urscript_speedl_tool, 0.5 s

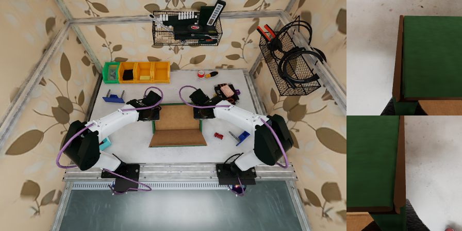R 135 730 411, 2 92 40, 100 -2 0, 9. L -146 726 405, 1 91 41, 100 -2 1, 8. Camera 840, -3 87 49, 100 4 0

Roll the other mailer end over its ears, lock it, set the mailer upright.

speedl(in_tool([-0.103, 0.001, 0.001, -0.01, -0.43, 0.00]), a=5) # right
rq_move(255) # right
speedl(in_tool([-0.101, 0.000, 0.002, 0.00, -0.44, -0.01]), a=5) # left
rq_move(255) # left
